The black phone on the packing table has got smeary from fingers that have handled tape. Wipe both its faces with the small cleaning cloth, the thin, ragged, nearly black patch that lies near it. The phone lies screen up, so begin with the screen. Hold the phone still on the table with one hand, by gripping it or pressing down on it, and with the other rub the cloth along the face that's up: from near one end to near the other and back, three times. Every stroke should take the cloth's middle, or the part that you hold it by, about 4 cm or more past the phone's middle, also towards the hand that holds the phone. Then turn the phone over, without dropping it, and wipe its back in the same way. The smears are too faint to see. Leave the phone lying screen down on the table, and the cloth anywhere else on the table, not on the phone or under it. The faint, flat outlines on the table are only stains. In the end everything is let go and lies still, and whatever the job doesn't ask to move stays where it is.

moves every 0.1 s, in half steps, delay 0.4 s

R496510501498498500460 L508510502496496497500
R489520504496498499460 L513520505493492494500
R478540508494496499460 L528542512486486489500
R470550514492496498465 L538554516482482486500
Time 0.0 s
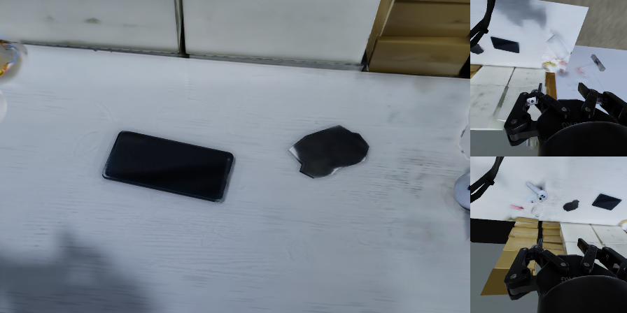C564 R581615335499588547400501498087e569573185 L403614330500587549400501499087e417572180

R478538510496496499475 L530538514488488491500
R480534510496496499484 L530534514488488489500
R476542507494496501493 L532542511485482485500
R474544509492496500500 L532546513484486488500
R474542515494496499500 L533542519486484489500
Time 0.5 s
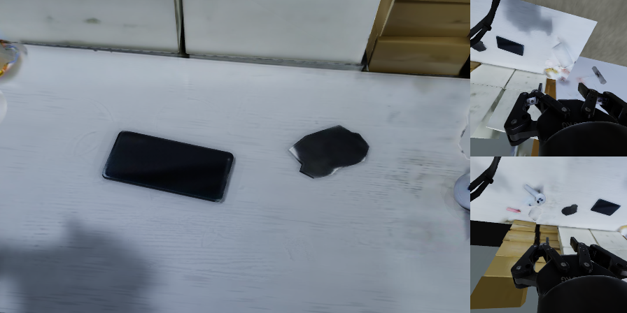C564 R577624336499590543400502495052e570570188 L408623332502592540401508488087e418567186

R473544511492496498500 L538544512482480486500
R476542509494496499500 L534544511486486489500
R475544513494496499500 L533544517486486489500
R473546511492494498500 L534546513485482485500
R474544509494496499500 L532544511484486487500
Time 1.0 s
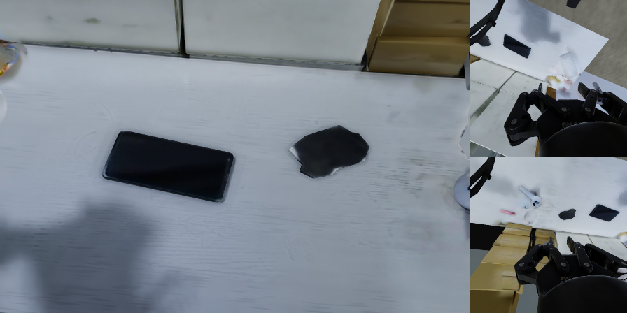C564 R571634338498593538400502491040e572564194 L416634334508596529406516472087e417558196

R475542513494496499500 L533544519486484489500
R474544509492494498500 L538546516482480486500
R473542511494496501500 L534544513486486489500
R476542515494498501500 L533544517486486487500
R473544511492496498500 L536546514485480485500
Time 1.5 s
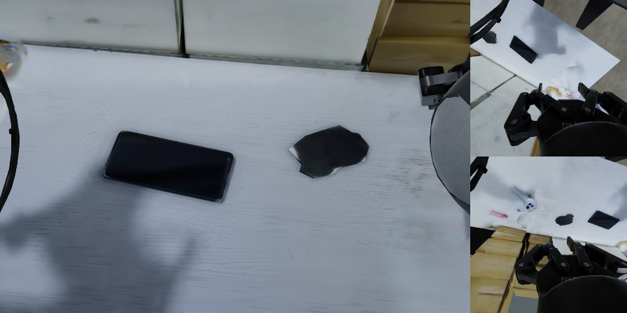C564 R565645340498595532401503486040e573556204 L424646337516597516413521456087e417550211

R474542509494494499500 L534544513484486487500
R475542513494496499500 L533544519486486489500
R476546509492496500500 L538544516483482484500
R473542511494496501500 L532542511486486487500
R474542515494496499500 L533548517486484489500
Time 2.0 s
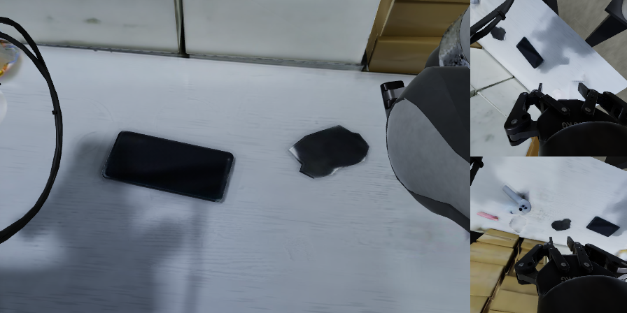C564 R558657342498597525402503482040e573550217 L432659340525597505424523439087e416546227

R474544509492494498500 L538546516484480487500
R474542509492496498500 L534544513484486487500
R476544515494496499500 L531546519486486487500
R475544513494494499500 L537546518485482485500
R476542509494496499500 L534544511486484487500
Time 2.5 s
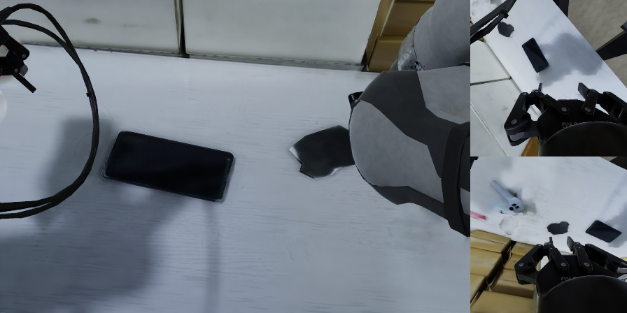C564 R552668344498598519403502478040e571546232 L441670343536593497437522425087e417544245

R475544511494496499500 L533548517486486487500
R473544511492494498500 L537544518483482484500
R473542511494496499500 L532542513484486487500
R476544515494498499500 L531548517486486489500
R477542512492496498500 L538542516486482487500
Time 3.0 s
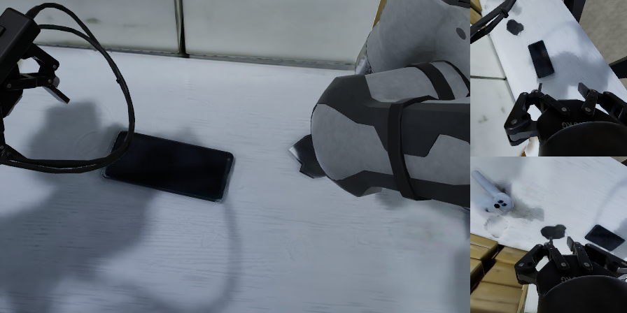C564 R546680347499599512404502473040e568544249 L449683346547588490451517414087e419547263

R476542509492496498500 L534544513486484487500
R479536512494496499500 L528540514488488489500
R484528507 L522524513490490490500
R485524505496498499500 L520522510491490492500
R487522505 L517522508493492492500
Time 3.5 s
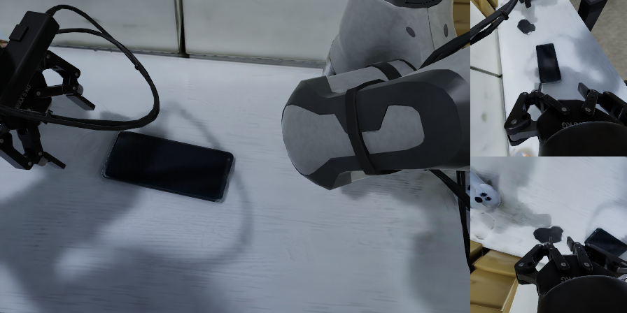C564 R540691349499600505405501469040e564546263 L457694349559580486466509406087e421553278

R491516506498498500500 L515518507495494495500
R493510505 L509512506497496495500
R493510503498498500500 L509510506496496497500
R493510503 L511510504497496495500
R493512503 L511512504497496495500
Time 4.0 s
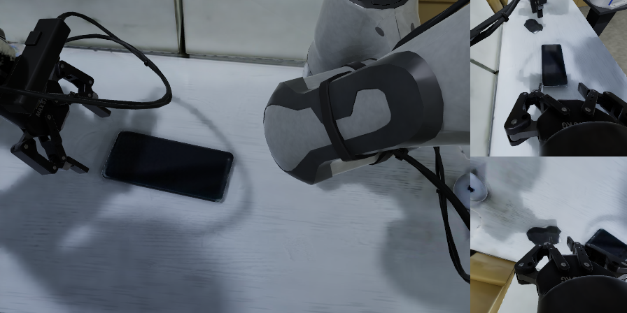C564 R536697350500600502406501467040e562549273 L462701351566574485475503403087e421558288

R493512503498498500500 L511512506497496495500
R495510503 L507508504
R497506504 L504504503
hold
hold
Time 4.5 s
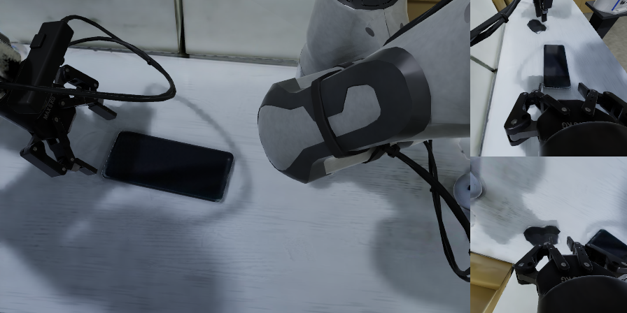C564 R535700351500600501406500466040e561550276 L464704352568571485479500402087e421560291

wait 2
R500506502 L502506500
R500512502 L500512500
R498514502 L500512502
R497514504 L500512502
R499512504500498500500 L500512502
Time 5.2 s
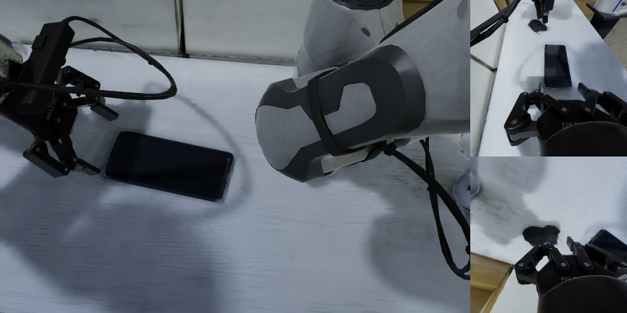C564 R534701351500600500406500465040e561550278 L465705352569571485479500402087e421561292

R499514504 L500512500
R500516502 L500512502
R500516502 L502512502
R500514502 L500512502
R500510502 L500510502
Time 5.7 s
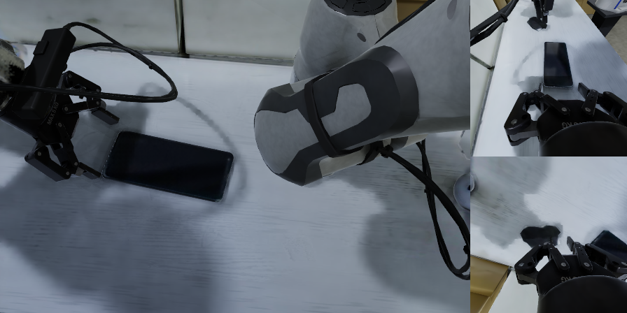C564 R534704351500600500406500465040e560552280 L465708352569571485479500402087e422563294

R500508502 L500506502
R500508500 L502506500
R500510500 L502508500
R500510502 L500508502
R500510502 L500508502
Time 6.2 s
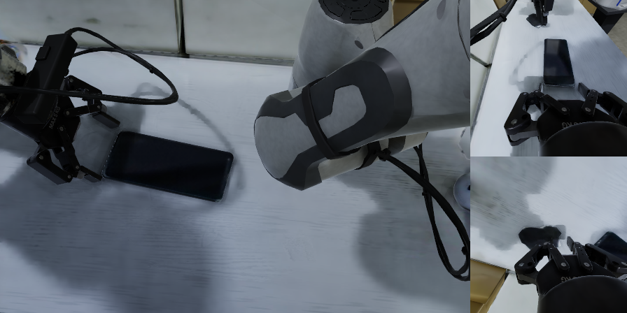C564 R534707351500600500407500465040e560553283 L464711352569571485479500402087e422565296

R502510502 L500512500
R500500500 L500500500
R500500500
hold
hold
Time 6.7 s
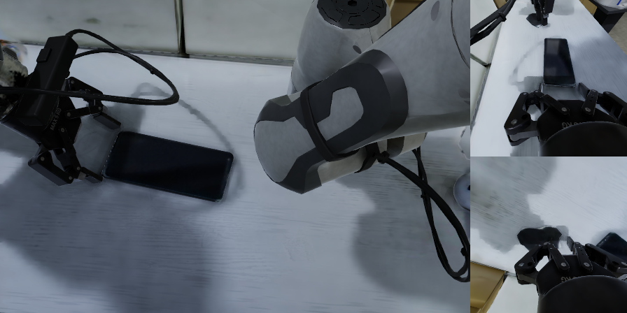C564 R534709351500600500407500465040e559554285 L465711352569571486479500402087e422565297

L509498498
L517498495
L522496494
L513498499
L509498498
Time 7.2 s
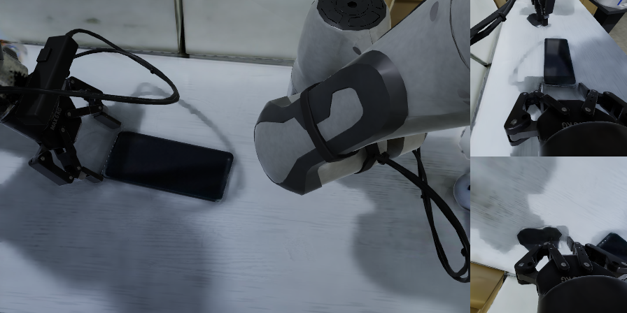C564 R534709351500600500407500465040e559554285 L465711352569571486480500402087e422565297

L511498498
L515498497
L517498497
L511498498
L504500499
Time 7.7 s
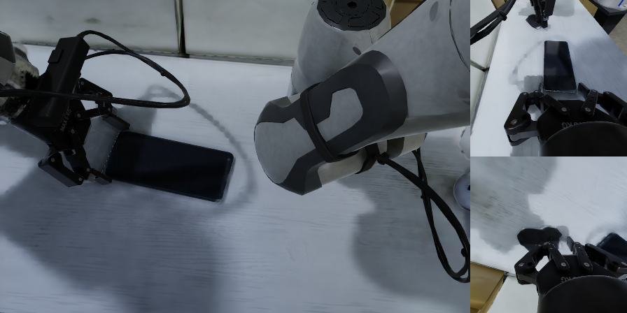C564 R534709351500600500406500465040e559554285 L469711351569571485479500402087e423565296

hold
hold
hold
R500504500 L496498501
R500508500 L493498503
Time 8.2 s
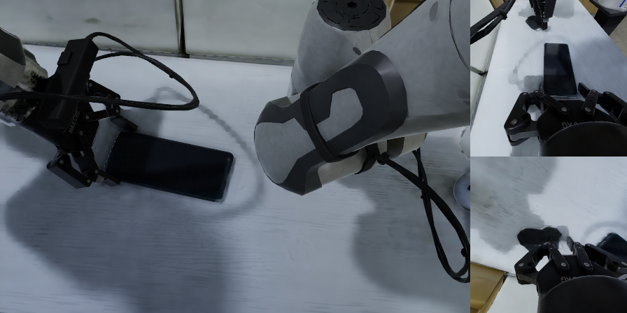C564 R534709351500600500406500465040e559554285 L471711351569571485479500402087e424565296

R500510502 L494498501
R500508502
R500500500 L500500500
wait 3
R500500500500500500460 L500500500500500500460
R500500500500500500460 L500500500500500500460
R500500498500500500462 L500500500500500500460
R499502496500500500471 L500500500500500500460
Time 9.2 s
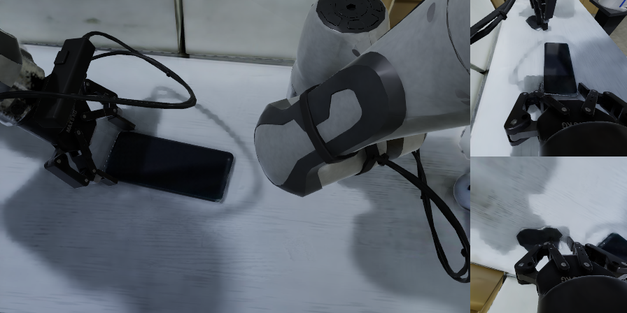C564 R534710351500600500406500465040e559554286 L470711351569571486480500402087e423565296

R501504496498500500481 L500500500500500500460
R501502496498500500490 L500500500500500500460
R500502498498500500491
R500502498500500500491
hold
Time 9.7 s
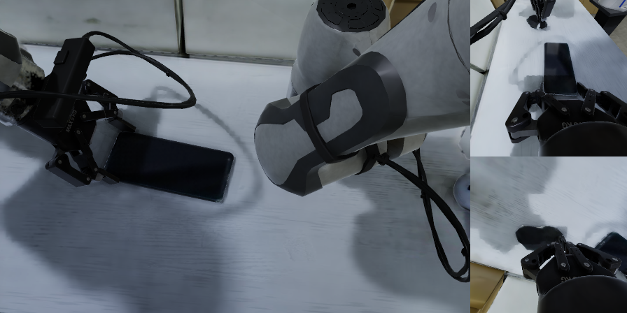C564 R534710352500600501406500465009e559554285 L470711351569571486480500402082e423565296

R495488497500502502491
R491472496499506504491
R481434494499510506491
R475404493500514508491
R466402489500518510491
R462418486500522512491
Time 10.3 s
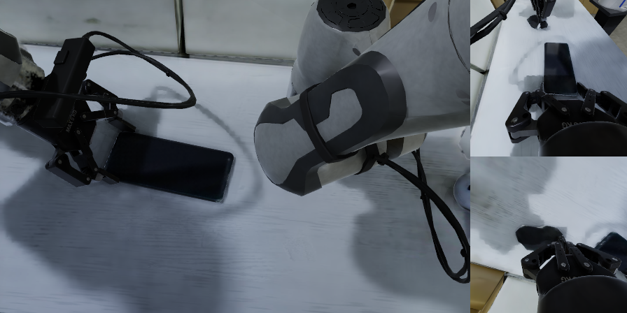C564 R533709351500600500406500466009e559554283 L470711351569571486480500402082e423565296

R456456487497526516491
R450474485498528518491
R444492482498530518491
R442494484500532518491
R442498486500532518491
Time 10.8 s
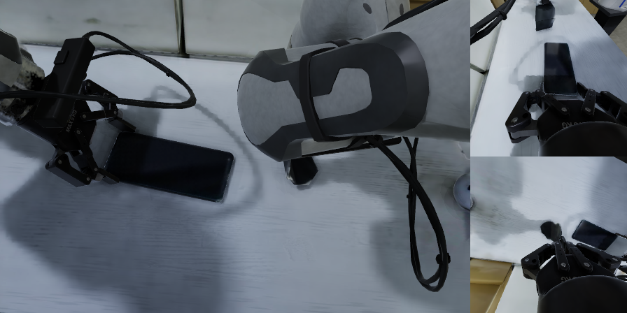C564 R525689349491600500402491482009e561547268 L470711351569571486480500402082e423565296

R445502489501530516491
R448524493500520512491
R453540500500512508491
R470532506501506504491
R480526508
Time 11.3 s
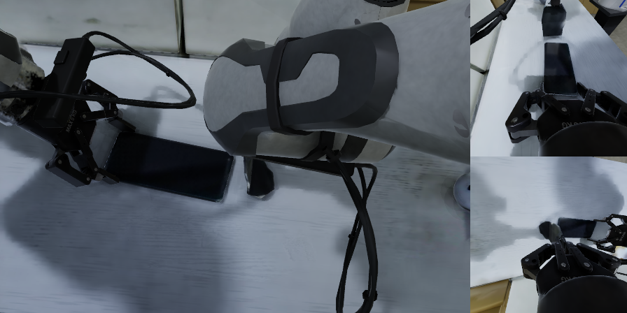C564 R512688345476597503404476511009e559547265 L470711351569571486480500402082e423565296

R482520507
R480528506
R482524508
R486512507
R489506504
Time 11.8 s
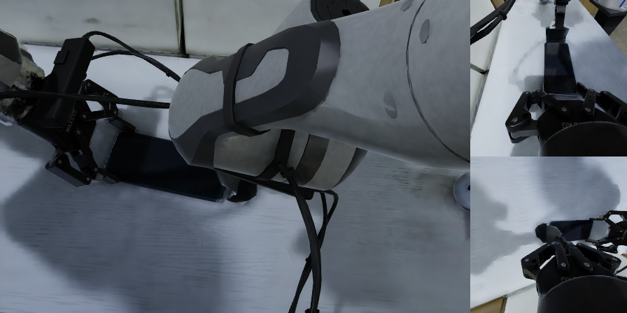C564 R504696344472596505406471519009e555549273 L470711351569571486480500402082e423565296

R491508504
R491508504
R491510506
R491510504
R493510503
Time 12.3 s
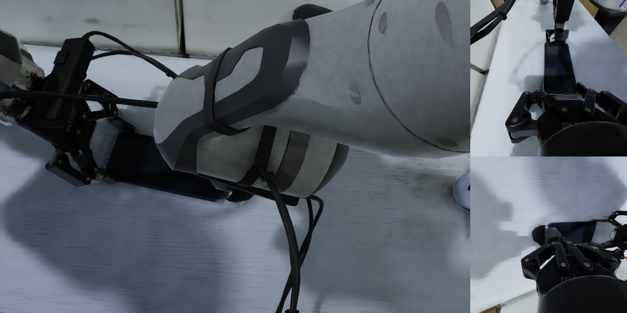C564 R501702345472596505406472519009e553552279 L470711351569571486480500402082e423565296

R498508502
R502506500
R504504499
R499494504
R497494504
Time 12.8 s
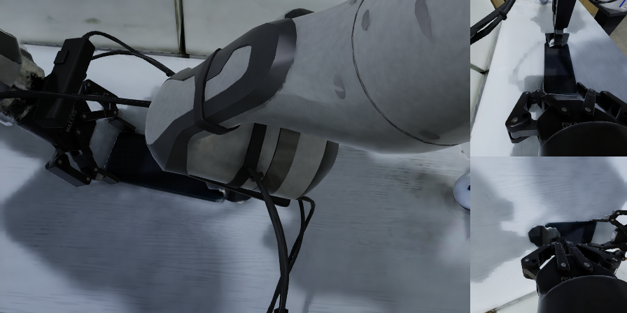C564 R498704346471596505406471518009e551554282 L470711351569571486480500402082e423565296

R498496502
hold
hold
hold
R500506500
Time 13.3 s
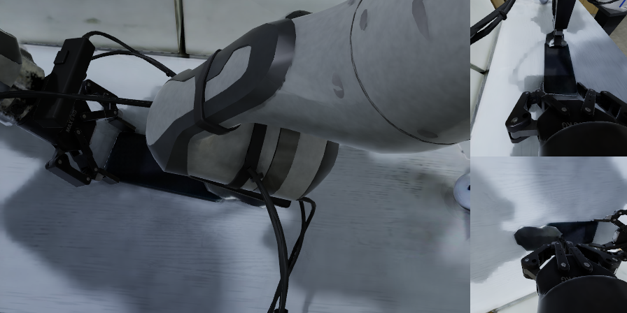C564 R499704346472596505406471518009e551554282 L470711351569571486480500402082e423565296

R500512500
R500514500
R500512502
R500510502
R500510502
R502512502
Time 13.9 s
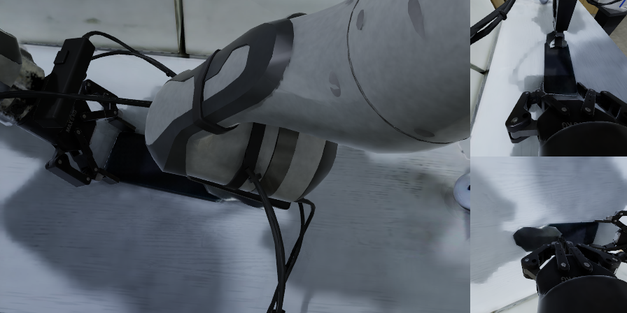C564 R499705345472596505406471518009e551555283 L470711351569571486480500402082e423565296

R502514500
R500500500
hold
hold
hold
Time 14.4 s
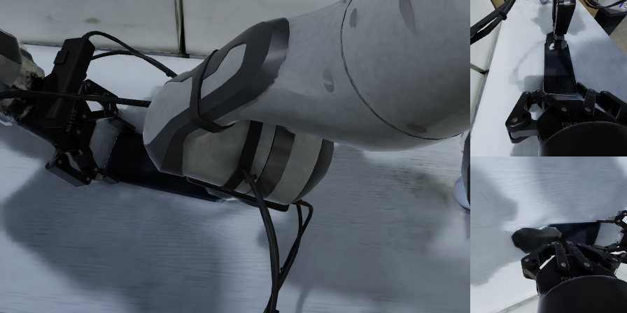C564 R499707346471596505406471518009e551556285 L470711351569571486480500402082e423565296

hold
R480502506
R459506510
R434506515
R427508515
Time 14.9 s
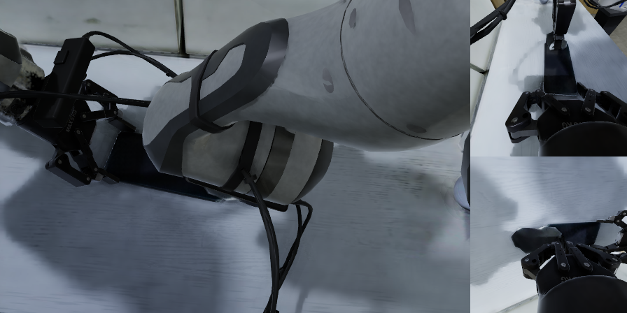C564 R498707346471596505406471518009e550556285 L470711351569571486480500402082e423565296

R447508511
R449506510
R445504511
R445506511
R449506512
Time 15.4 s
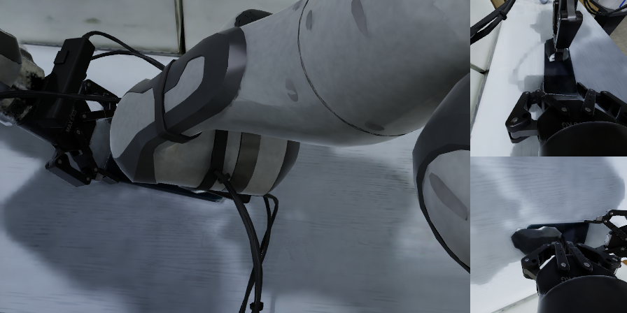C564 R486707348471596506406471518009e545558286 L470711351569571486480500402082e423565296

R457504511
R489504504
R530508492
R575508485
R579506482
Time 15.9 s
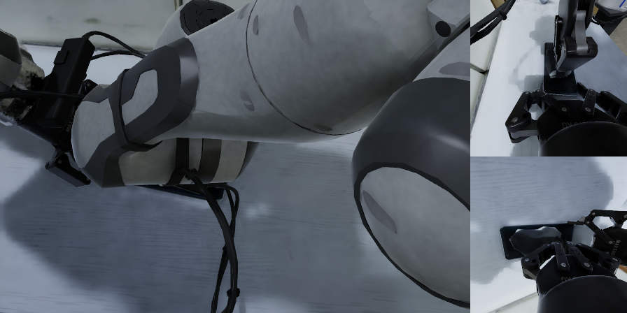C564 R473707351471596505406471518009e540561287 L470711351569571486480500402082e423565296

R557506483
R557506483
R563506482
R561506484
R554506487
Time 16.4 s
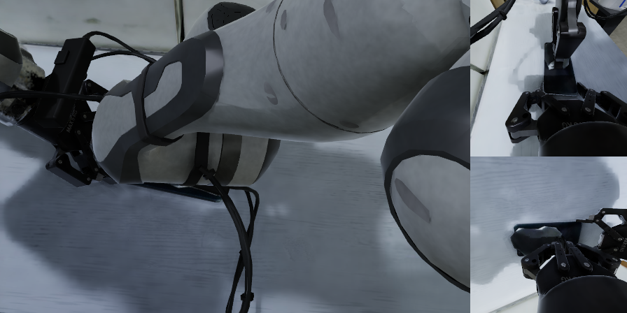C564 R483707350471596505406471519009e543559287 L470711351569571485479500402082e424565296

R546508487
R514508493
R473508501
R431506508
R426506513
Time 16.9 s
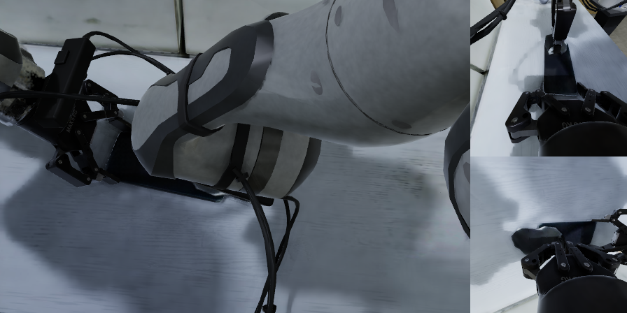C564 R495707347471596505406471518009e549557286 L470711351569571486479500402082e424565296

R450508512
R449510512
R440510512
R443510509
R452508506
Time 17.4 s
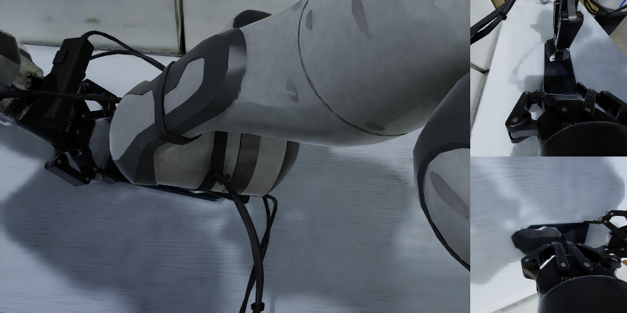C564 R486707348471596505406471518009e545558287 L470711351569571486480500402082e423565296

R458506507
R489506502
R532508494
R577508485
R582506480
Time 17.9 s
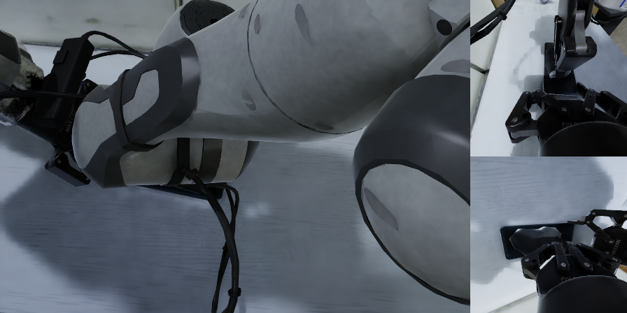C564 R473707351471596505406471518009e540561288 L470711351569571486480500402082e423565296

R555508483 L496500501
R555508483 L496500501
R562506484 L496500501
R565506483
R559502484
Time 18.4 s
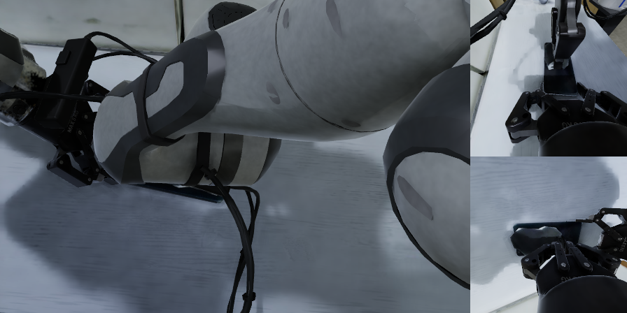C564 R483707350471596505406471518009e544559287 L471711351569571485479500402082e424565296

R548498484
R514498493
R468500506
R421504514
R425512517
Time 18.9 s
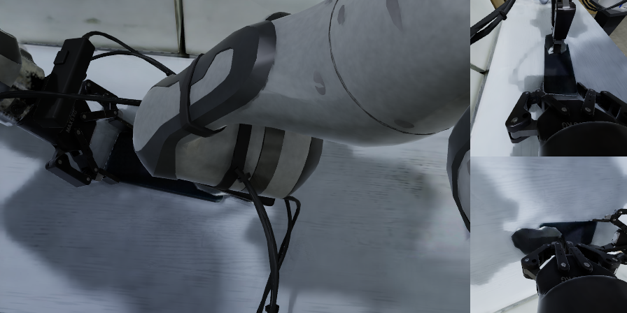C564 R496707347472596505406471518009e549557286 L470711351569571486480500402082e423565296

R452512516
R447510511
R441508510
R443506509
R451506508
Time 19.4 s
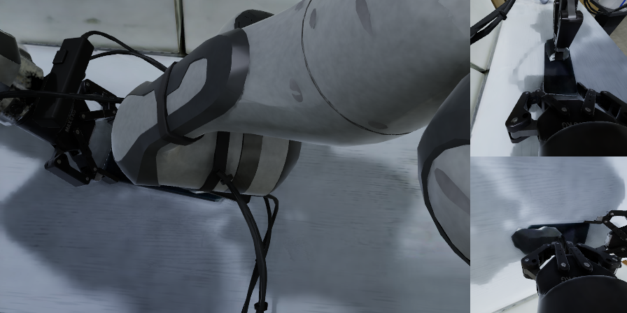C564 R486707348471596505406471518009e546558287 L470711351569571486480500402082e423565296

R457506509
R489508504
R532508494
R575508485
R588510480e543482499
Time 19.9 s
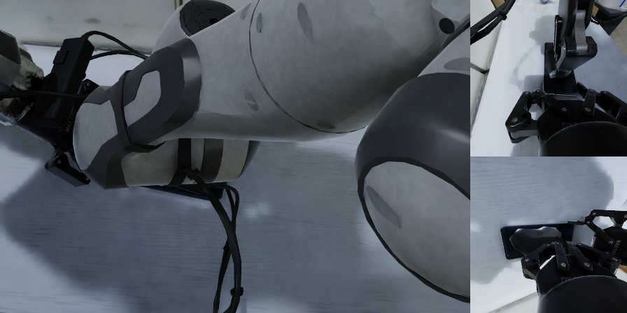C564 R473707351471596505406471518009e540561288 L470711351569571486480500402082e423565296

R590512480
R585516475e542486503
R617514479
R567516481
R541510482
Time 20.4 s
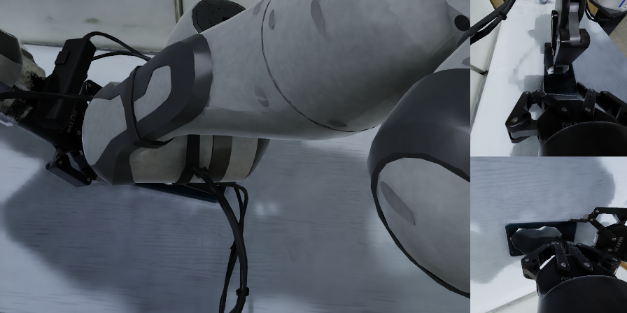C564 R477706350471596505406471519009e542560288 L470711351569571485479500402082e424565296

R553508480
R557496481
R535486487
R529448490
R543418489
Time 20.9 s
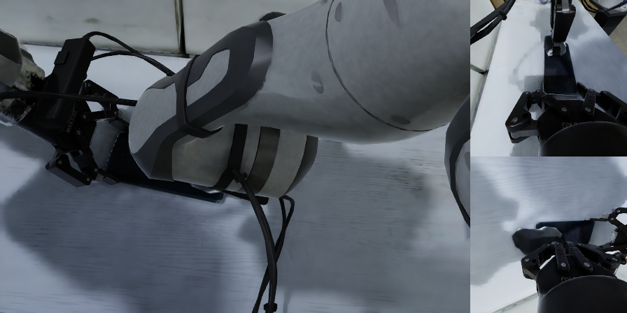C564 R494707347471595506406470518009e550557286 L470711351569571485479500402082e424565296

R537438489 L504500499
R511486494
R491520502
R496514507
R500500500
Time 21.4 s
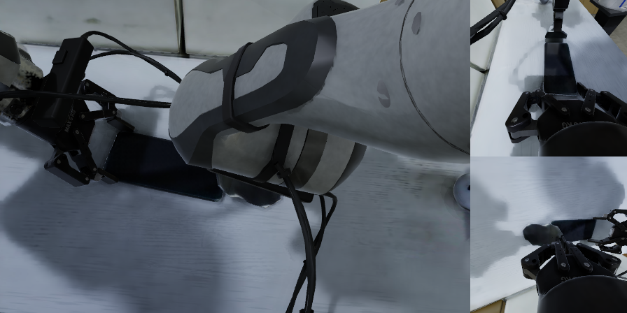C564 R507694344471596505406471518009e556550275 L470711351569571486480500402082e423565296

R500500500
hold
hold
hold
hold
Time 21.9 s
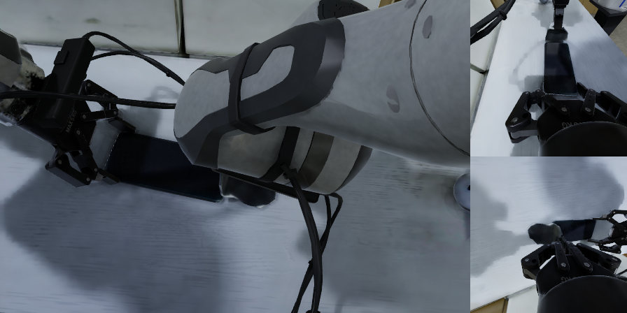C564 R506697344472596505406471519009e556550274 L470711351569571485479500402082e423565296

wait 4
R519488498
R536476493
R560470486500492500491 L504488501499496496490
R567474483500486500491 L508474500500492492490
R568482486500488500491 L513464499500492490490
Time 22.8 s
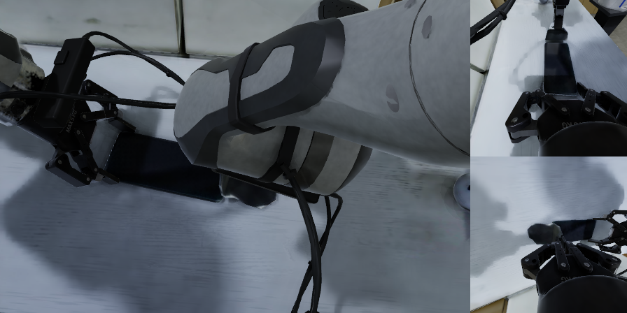C564 R506697344471596505406471518009e557549273 L470711351569571486480500402082e423565296

R568484486500486500491 L520450494501490486490
R569484484502482500491 L528442494500488482490
R573486483502482500491 L530436494500488482490
R573486485500482500491 L530438494500488482490
R569486484500482498491 L536438495500486482490
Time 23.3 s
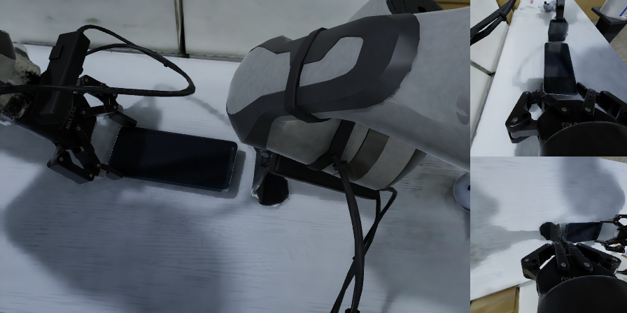C564 R521691342471596504405471510009e561546263 L472706351573567489485501401082e423563293

R570484486500482498491 L536440493500486482490
R556490485500486500491 L538438494500486482490
R544492487500490500491 L540436494500486480490
R533494490502490500491 L540440494500486482490
R520494492 L540440494500488482490
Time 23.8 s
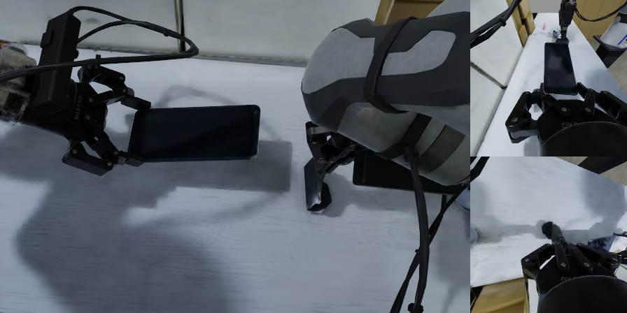C564 R539688339471596501404471494009e565545255 L481692351584554498497502400082e421557286

R507496495 L542438494500488482490
L544438495500486482490
L526464495542508496490
L508488493584528509490
L494502499596536512490
